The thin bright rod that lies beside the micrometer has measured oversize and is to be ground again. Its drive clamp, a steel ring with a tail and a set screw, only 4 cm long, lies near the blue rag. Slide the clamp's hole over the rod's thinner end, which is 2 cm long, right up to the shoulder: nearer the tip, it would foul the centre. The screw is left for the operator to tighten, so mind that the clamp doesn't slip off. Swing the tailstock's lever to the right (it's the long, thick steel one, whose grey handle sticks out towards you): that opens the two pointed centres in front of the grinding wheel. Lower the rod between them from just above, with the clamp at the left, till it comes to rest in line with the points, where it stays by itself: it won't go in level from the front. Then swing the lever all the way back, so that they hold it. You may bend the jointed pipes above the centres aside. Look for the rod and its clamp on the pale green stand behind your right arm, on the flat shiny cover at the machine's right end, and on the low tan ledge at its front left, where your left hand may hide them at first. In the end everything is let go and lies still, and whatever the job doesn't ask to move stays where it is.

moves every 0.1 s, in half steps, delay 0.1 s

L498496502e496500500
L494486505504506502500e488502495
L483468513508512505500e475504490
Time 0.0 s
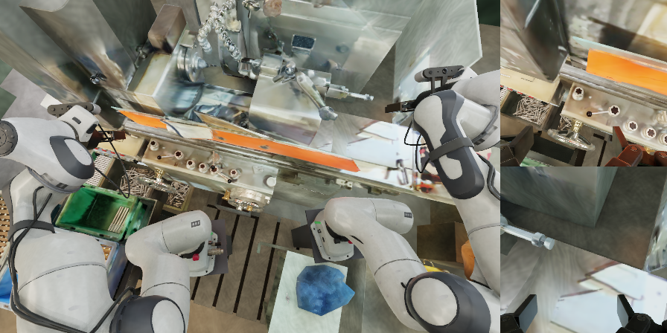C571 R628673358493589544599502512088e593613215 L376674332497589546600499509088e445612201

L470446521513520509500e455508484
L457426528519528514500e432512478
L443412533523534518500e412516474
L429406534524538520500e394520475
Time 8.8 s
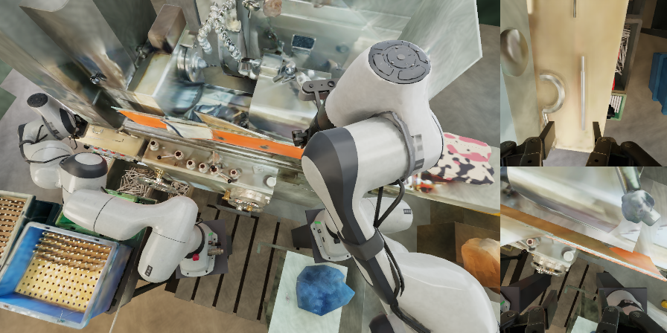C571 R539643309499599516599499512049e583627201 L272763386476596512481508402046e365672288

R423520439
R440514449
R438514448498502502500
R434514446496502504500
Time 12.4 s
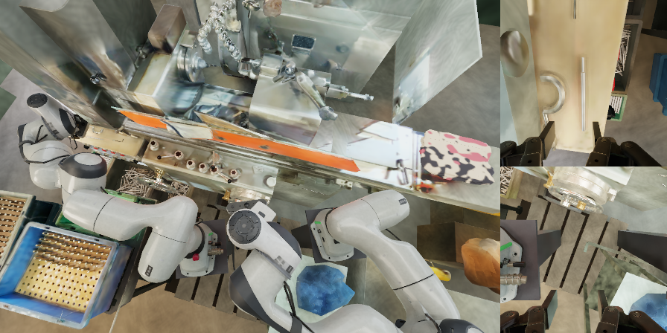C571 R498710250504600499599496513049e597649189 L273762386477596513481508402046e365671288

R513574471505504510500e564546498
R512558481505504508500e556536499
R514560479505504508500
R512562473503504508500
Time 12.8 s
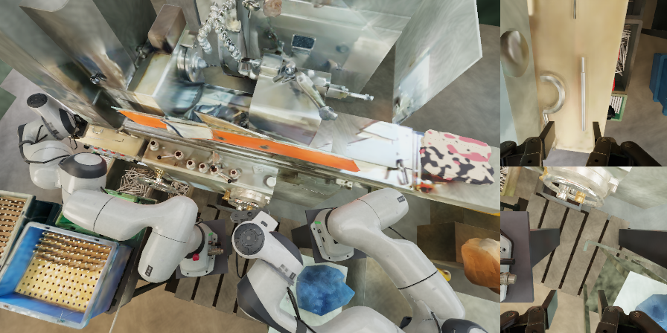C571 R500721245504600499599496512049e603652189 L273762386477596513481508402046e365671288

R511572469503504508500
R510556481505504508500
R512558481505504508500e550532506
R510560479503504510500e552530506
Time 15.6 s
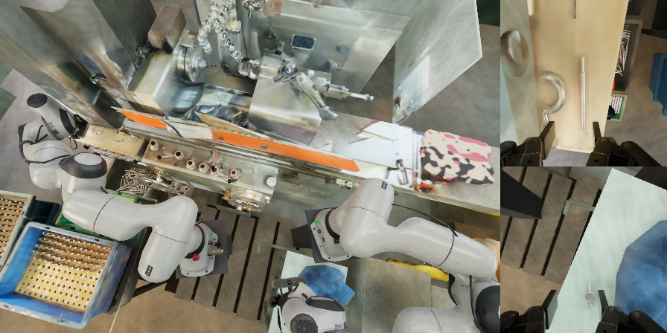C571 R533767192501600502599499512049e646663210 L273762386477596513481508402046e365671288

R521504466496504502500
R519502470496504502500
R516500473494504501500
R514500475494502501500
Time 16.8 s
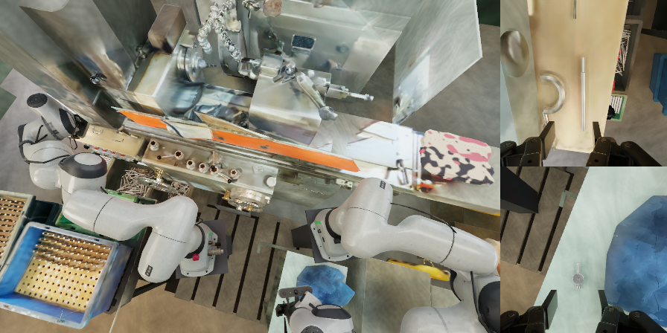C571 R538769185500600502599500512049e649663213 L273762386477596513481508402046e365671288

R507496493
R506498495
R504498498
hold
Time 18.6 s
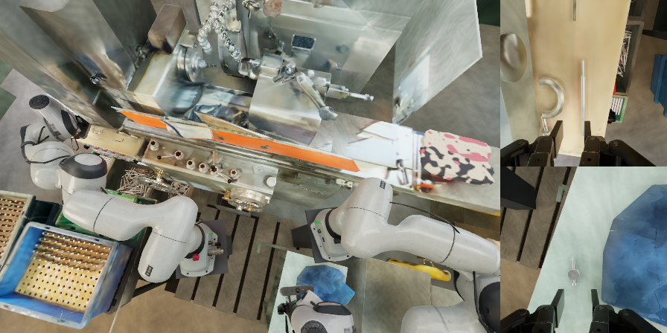C571 R540773185500600499600500509033e649661213 L273766385477596513481509402027e365672288

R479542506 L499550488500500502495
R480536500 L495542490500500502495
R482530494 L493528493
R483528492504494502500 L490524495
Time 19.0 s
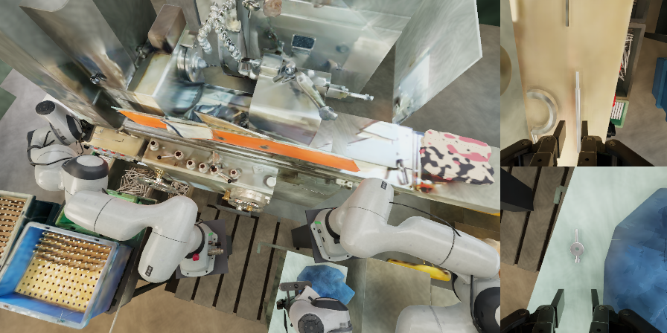C571 R540778187501600499600499508033e647662211 L275773384478597514482510402022e364675287

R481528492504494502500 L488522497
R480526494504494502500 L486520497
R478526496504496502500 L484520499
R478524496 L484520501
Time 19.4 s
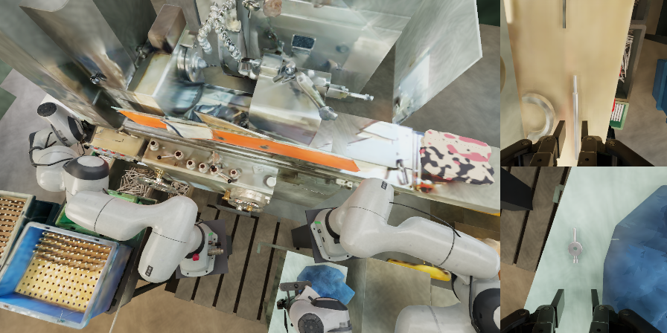C571 R540780187501600499600499509033e647663211 L275774384479597514482510402022e364676287

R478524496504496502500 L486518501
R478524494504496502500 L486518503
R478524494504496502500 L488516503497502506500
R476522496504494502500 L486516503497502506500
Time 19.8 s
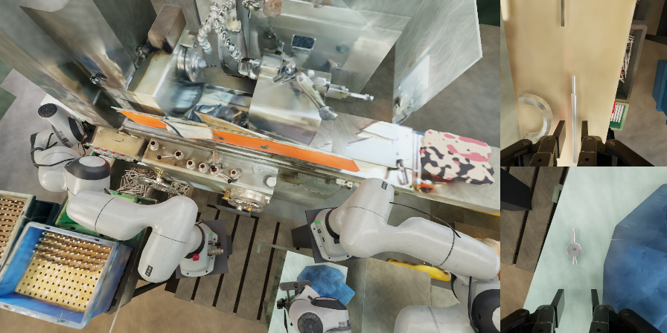C571 R540781187501600498600499508033e647663210 L274775384479597514483510402022e364678288

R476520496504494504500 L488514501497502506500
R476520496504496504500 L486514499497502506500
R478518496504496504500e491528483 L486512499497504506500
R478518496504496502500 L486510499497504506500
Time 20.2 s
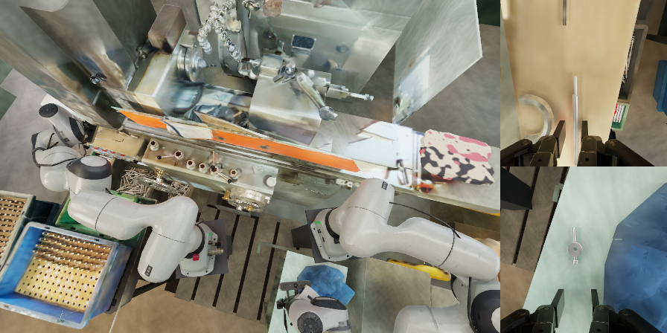C571 R540781186501600498600499509033e646663210 L274776384479597514483511402022e365679288

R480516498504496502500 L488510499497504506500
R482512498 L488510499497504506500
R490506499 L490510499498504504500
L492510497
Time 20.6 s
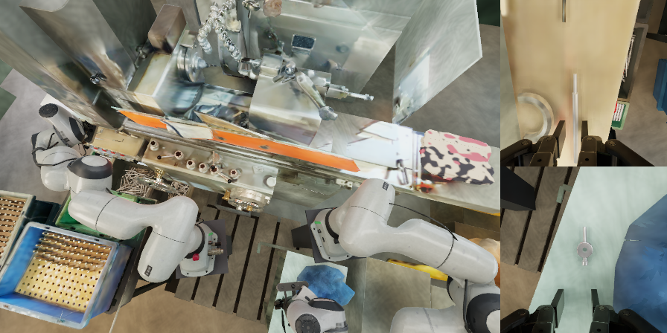C571 R537783186499600500599501510033e645666208 L273776385478596514483510402022e365679289

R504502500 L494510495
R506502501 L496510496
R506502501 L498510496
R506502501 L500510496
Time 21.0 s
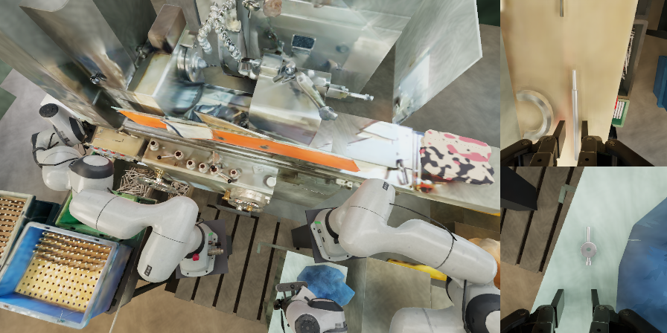C571 R537783186499600500599501510033e645666208 L272776385477596514482510402022e365680289

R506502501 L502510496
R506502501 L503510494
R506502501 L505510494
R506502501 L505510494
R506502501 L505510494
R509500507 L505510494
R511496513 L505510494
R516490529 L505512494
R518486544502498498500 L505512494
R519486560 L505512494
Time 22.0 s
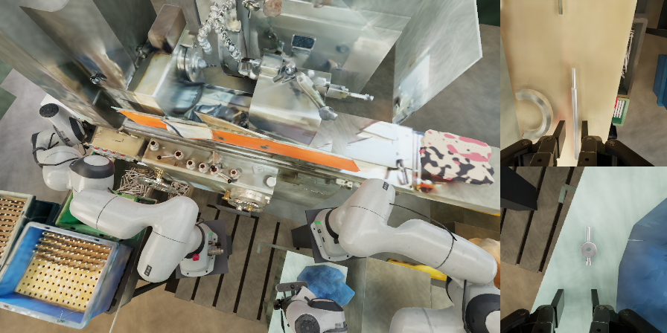C571 R537783186499600500599501511033e645666208 L272776385476596514481510402022e365680290

R516486568 L505512494
R515488564 L505512494
R514488549 L505512494
R514488541 L505512494
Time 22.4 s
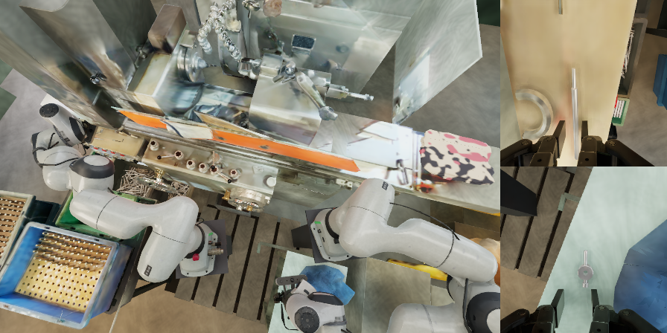C571 R537783194499600501599501512033e646666209 L272776385476596514481510402022e365680290

R515490535 L505514494
R515490535 L505514494
R515490533e505472512 L505514494
R515494531e503472510 L505514494
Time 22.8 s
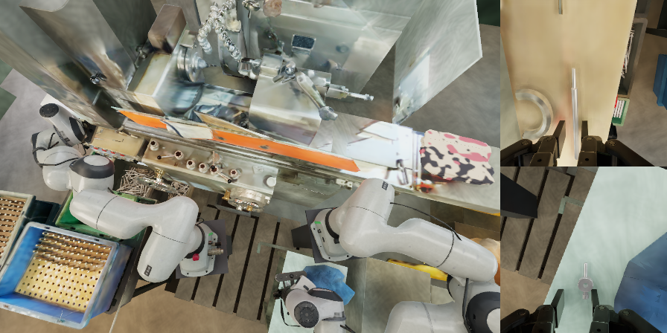C571 R537783196499600501599501512033e647666209 L272776385476596514481510402022e365680290

R516496527 L505514494
R518498526 L505516494
R518500526 L505516494
R518502526 L505516494
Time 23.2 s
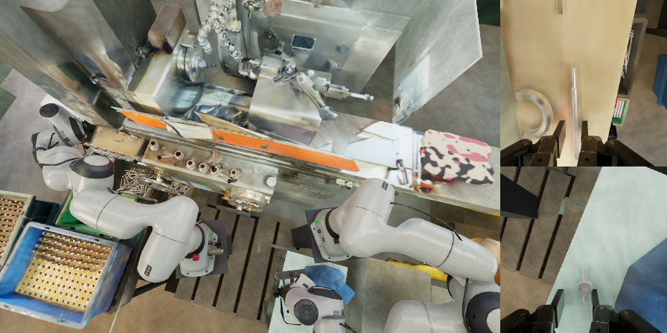C571 R536783197499600501599501512033e647666209 L272776385476596514481510402022e365680290

R518502526 L505516492
R518502526 L505516492
R518502526 L505516492
R518502526 L505516492
R518502526 L505516492
R518502526 L505516492
R518502526 L505516492
R518502526 L505516492
R518502526 L505516492
R518502526 L505516492
R518502526 L505516492
R518502526 L505516492
R518502526 L505516492
R518502526 L505516492
R518500524 L505516494
R516500521501502494500 L505514494
R513496515501502490500 L503514494
R509492507501502484500 L503512494
R509494507501502484500 L503512494
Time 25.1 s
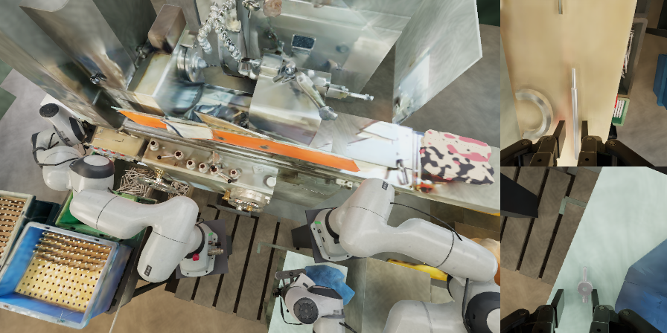C571 R536783197499600500599501512033e646666209 L272776385476596514481510402022e365680290

R509492507501500484500 L503510494
R507490507503500484500 L502510496
R511490513503500488500 L502508496
R514492519503500490500 L502508496
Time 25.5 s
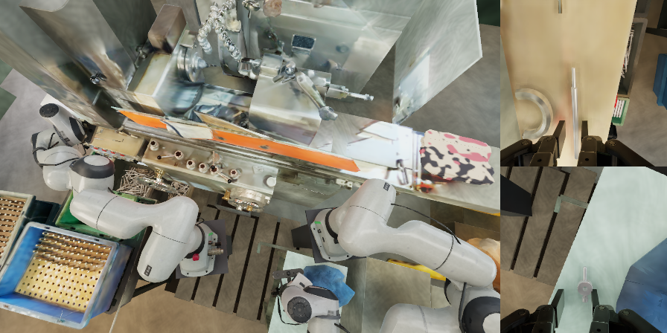C571 R536783197504600499599496512033e643666206 L272776385476596514481510402022e365681290

R516492521503500492500 L502506496
R518494526505500492495 L504506496
R519494530505500492495 L504506496
R519498530505500492495 L504506496
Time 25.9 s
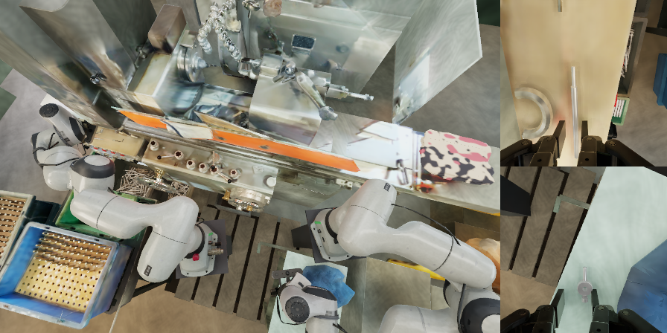C571 R535783197505600499599496512030e642666205 L272776385476596514481510402022e366681290

R522500528505502492500 L504506496
R522500528505502492500 L504506496
R522502528505502492500 L504506496
R522502528505502492500 L504506496
R522502528505502492500 L504506496
R522502528505502492500 L504506496
R522502528505502492500 L504506496
R522502528505502492500 L504506496
R522502528505502492500 L504506496
R522502528505502492500 L506506497
R522502528505502492500 L506506497
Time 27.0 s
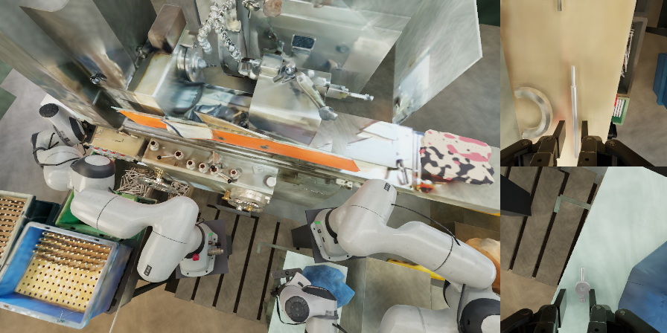C571 R535783197505600499599496512028e642666205 L271776385476596514481509402022e366681290

R522502528505502492500 L506506497
R522502528505502492500 L506506497
R522502528505502492500 L506506497
R522502528505502492500 L506506497
R522502528505502492500 L506506497
R511500513502500496500 L506506497
R502498502500500500500 L506506497
R500498500 L506506497
R500492500 L504506496
R500488500 L506506497
R502480502502500500500 L506506497
R502472504504500502500 L504506496
R503472510510498505500 L506506497
R504472518515498507500 L506506497
R509474517513500507500 L506506497
R510476519515502507500 L504506496
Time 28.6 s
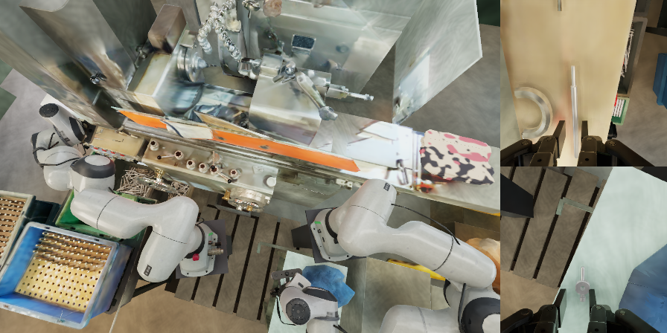C571 R535782198503600502599497514028e643666206 L271776385476596514481509402022e366681290

R510478523519502510500 L504506496
R508478525517502510500 L506506497
R504480522515502509500 L506506497
R502482520511504507500 L504506496
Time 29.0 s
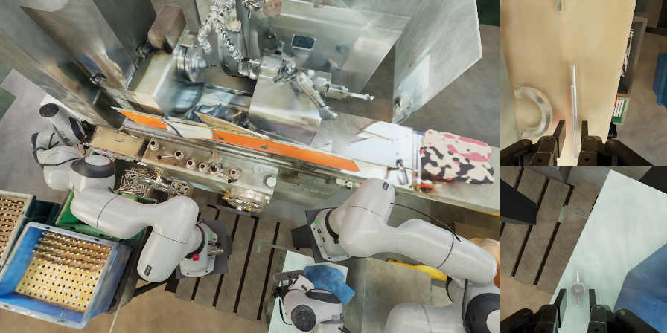C571 R536781199501600507599498515028e645666208 L271776385476596514481509402022e366681290

R500484520510504505500 L506506497
R498484520508504505500 L506506497
R500484518508504503500 L506506497
R500484518508504503500 L504506496
